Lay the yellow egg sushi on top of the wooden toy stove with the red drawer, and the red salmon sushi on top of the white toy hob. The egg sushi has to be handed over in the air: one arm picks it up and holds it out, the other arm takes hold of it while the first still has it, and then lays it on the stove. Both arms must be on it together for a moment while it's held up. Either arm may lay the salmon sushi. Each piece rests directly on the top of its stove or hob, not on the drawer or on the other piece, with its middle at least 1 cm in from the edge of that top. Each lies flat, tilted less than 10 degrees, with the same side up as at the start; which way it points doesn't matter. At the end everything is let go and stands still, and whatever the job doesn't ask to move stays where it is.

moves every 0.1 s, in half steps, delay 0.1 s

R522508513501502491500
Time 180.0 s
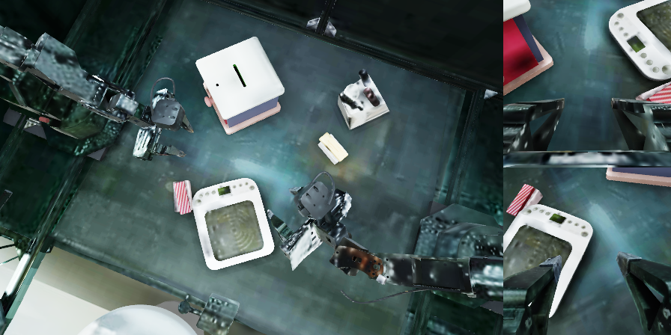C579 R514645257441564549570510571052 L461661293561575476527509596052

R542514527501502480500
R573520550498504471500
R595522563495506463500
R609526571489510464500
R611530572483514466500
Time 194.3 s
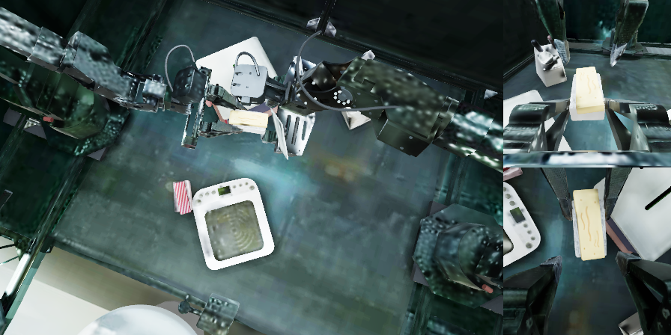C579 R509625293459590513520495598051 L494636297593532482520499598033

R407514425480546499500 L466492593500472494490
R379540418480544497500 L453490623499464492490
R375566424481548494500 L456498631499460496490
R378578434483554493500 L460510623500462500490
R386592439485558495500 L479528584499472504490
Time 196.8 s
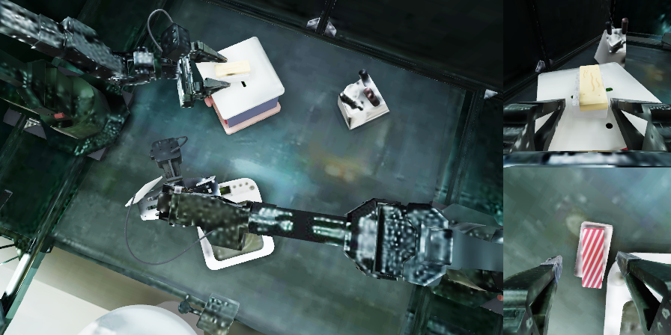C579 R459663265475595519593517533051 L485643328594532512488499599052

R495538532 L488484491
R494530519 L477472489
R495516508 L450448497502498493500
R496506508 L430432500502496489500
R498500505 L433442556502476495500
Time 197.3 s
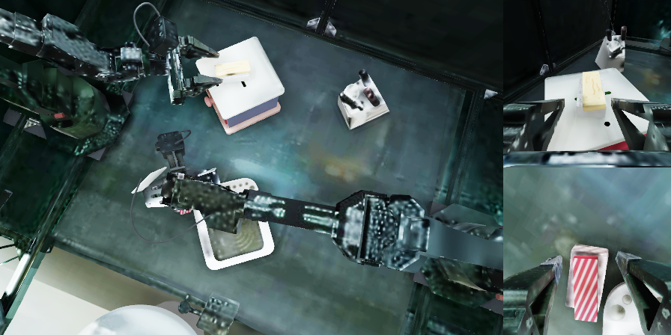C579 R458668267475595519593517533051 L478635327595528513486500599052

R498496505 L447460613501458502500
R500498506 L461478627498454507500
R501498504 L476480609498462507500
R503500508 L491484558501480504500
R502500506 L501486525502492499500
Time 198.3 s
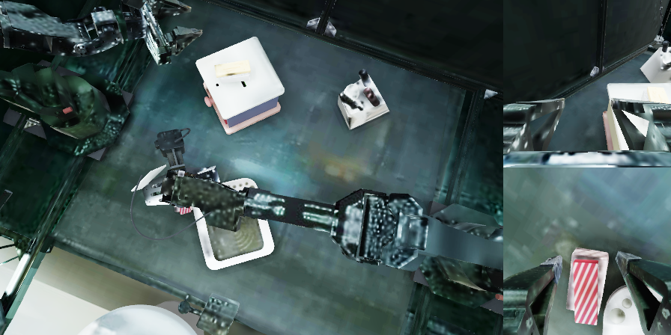C579 R458668268475595519593518533051 L470630349587532538460500592052

L503496501
hold
hold
R503500501500500500466
R501498502500500500466
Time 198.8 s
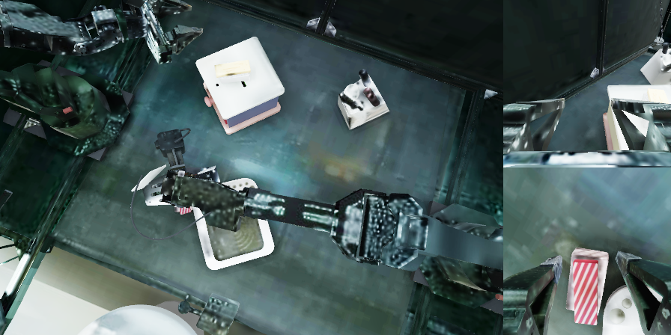C579 R458669268475595518593518533037 L470629349587531538460499592052

R498494501500500500478
R499494498500500500484
R499496503500500500484
R499498503500500500484
R496464501
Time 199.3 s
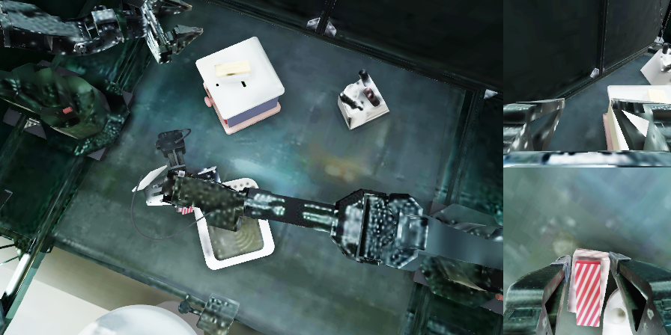C579 R458668268476595518593517533034 L470629349587531538460499592052

R496440499
R527418480503496503490
R557402462504492505490
R594416436503488503490
R616444415503484497490
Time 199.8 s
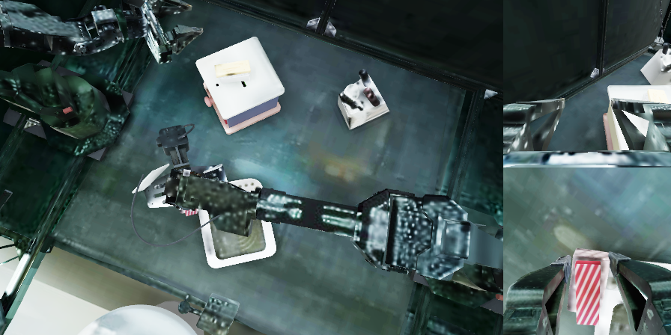C579 R469653262475595519591517538034 L470629349587531539460499592052

R617486411502484493490
R609508420500486494490
R578534446501490496490
R550548469
R524548485
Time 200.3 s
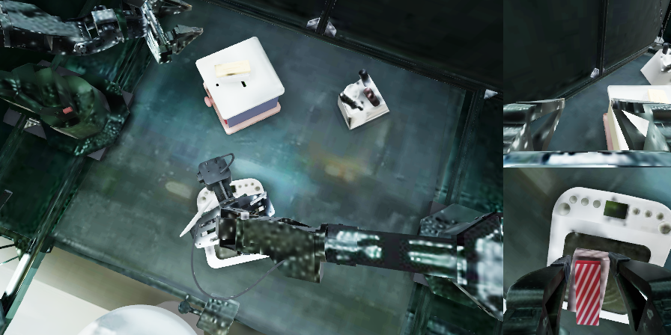C579 R487656250476596517588514546034 L470629349587531539460499592052

R512538491
R508524493
R506518494
R505516492
R506516494
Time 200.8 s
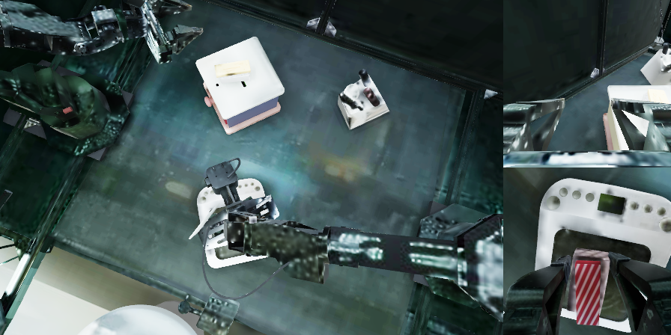C579 R487658250475595518588514546034 L470629349587531539460499592052

R506516494
R506516494
R505514492
R504512494
R503508497
R502506499
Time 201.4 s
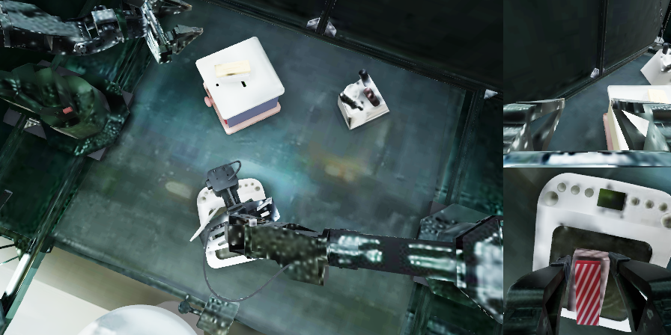C579 R488659249476596517588514546034 L470629349587531539460499591052

R502504499
hold
hold
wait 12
R501500502499500498520
R501500502499500498520
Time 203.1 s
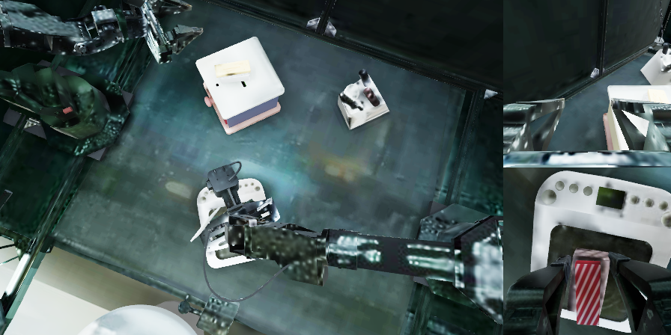C579 R488660249477596517588513546037 L470629349587531539460499591052

R499498503500500500515
R496498501
R497498503
R497498503
R496496501
R499484498
R503474497
R510450492
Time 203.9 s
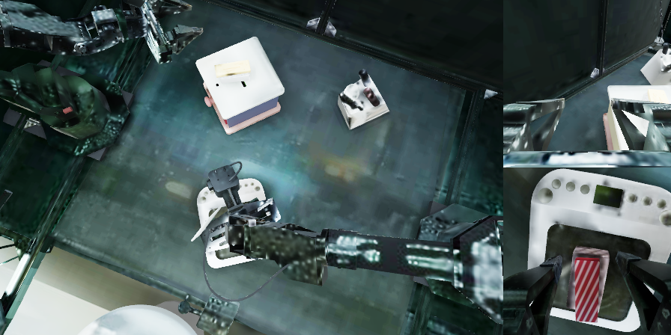C579 R489659249479596517589511545051 L470629349587531539460499592052

R513426489499498504500
R530400483500498506500
R547392483
R554408485
R548428487
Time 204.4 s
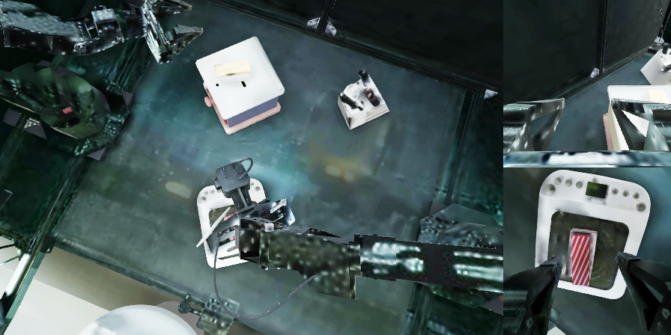C579 R495643247476596517588513545051 L470629349587531539460499592052

R533460490
R517480494
R511494494
R509496495
R507494495
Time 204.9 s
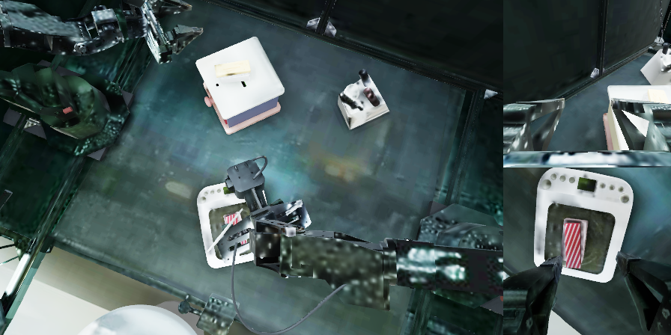C579 R498639246477596517588513545051 L470629349587531539460499592052

R507494495
R505494496
R503496497
hold
hold
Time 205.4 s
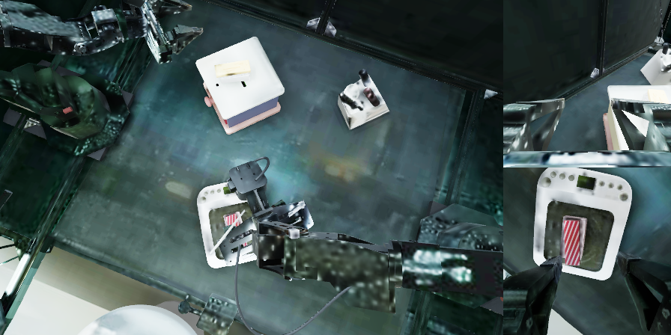C579 R499638246476596517588513546051 L470629349587531539460499592052

hold
hold
hold
hold
hold
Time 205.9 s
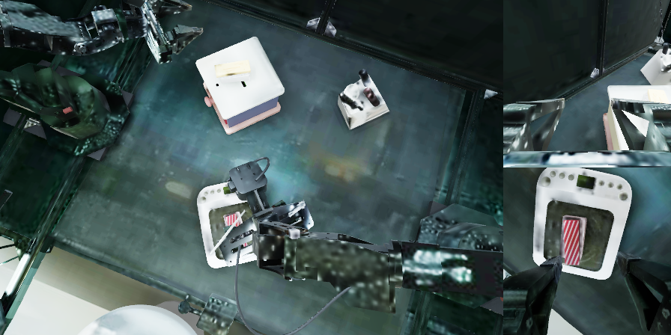C579 R499638246477596517588513546051 L470629349587531539460499592052

hold
hold
hold
hold
hold
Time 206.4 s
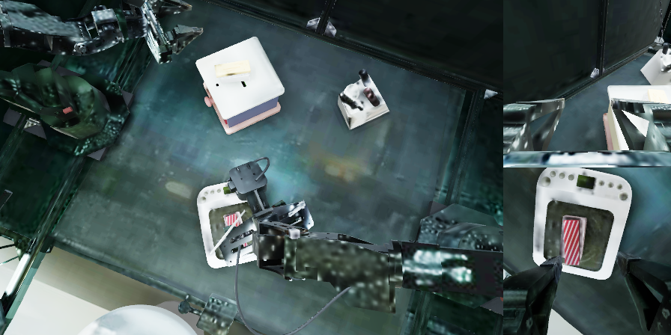C579 R499638246477596517588513546051 L470629349587531539460499592052

done
